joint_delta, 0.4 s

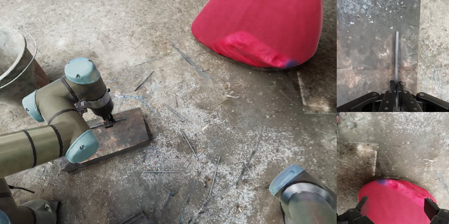R joints 46 -127 111 -96 -70 -42, 378 -530 432, 48 1 -88, -4 100 0, 88. L joints 40 -86 126 -128 -92 23, 364 234 76, -4 2 -100, 95 31 -3, 6. Camera 80 3 771, 42 0 -91, 0 -100 0

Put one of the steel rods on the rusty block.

L505490494513498505528
